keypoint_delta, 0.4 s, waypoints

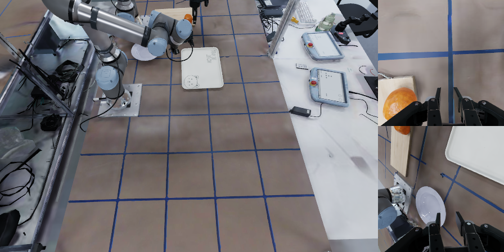R -135 802 977, -33 77 54, 36 64 -68, 28. L 21 896 1354, -1 100 0, -2 0 -100, 22. Camera 1003, -2 88 47, 100 2 0

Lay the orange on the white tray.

R500500500499497503502503497 L453494605500499443502499558
